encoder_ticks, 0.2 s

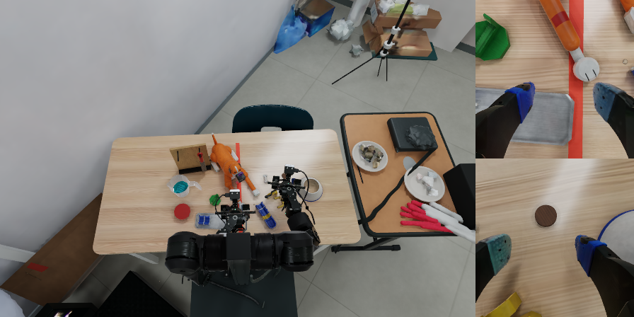R joints 19 21 -27 57 37 -18 -23, 391 -223 52, 67 -12 -73, -18 -98 0, 57. L joints 6 3 34 90 5 35 53, 251 17 70, 53 1 -85, 1 -100 -1, 52. Camera -122 -6 1276, 46 1 -89, -2 -100 -1
2269,2288,1742,2696,2470,1838,1786,57,2120,2084,2440,3077,2107,2449,2650,52

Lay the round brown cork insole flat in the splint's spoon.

2272,2284,1744,2687,2471,1840,1793,58,2114,2092,2441,3070,2106,2449,2661,52
